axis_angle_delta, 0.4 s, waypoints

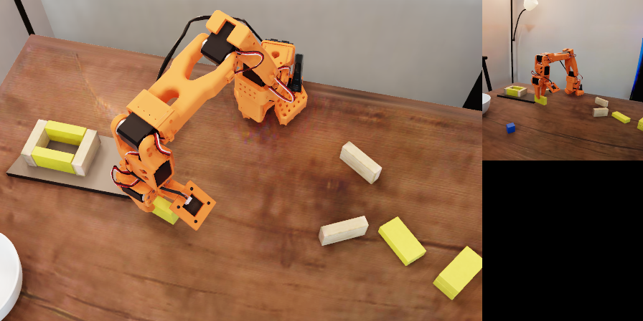R 214 -112 49, -4 1 -100, -94 35 4, 14. Camera 529 74 700, -52 -11 -84, -21 98 0

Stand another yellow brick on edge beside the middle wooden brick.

position: -5.7 -5.6 1.7; rotation: 0.04 -0.09 1.00 13.5; gripper: 0.0
